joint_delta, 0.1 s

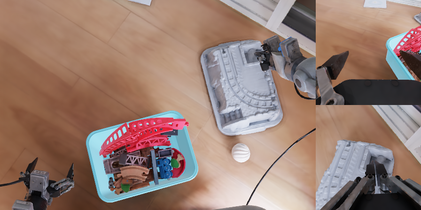R joints -4 37 -77 68 85 -6 -3, 568 -334 119, 54 24 -81, 37 -93 -2, 4. L joints 118 -61 -48 -115 -24 8 18, 294 320 226, 77 -24 -59, -29 -96 2, 101. Camera 117 53 1445, 24 -3 -97, -14 -99 0

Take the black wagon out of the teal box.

R487502516487485507496501
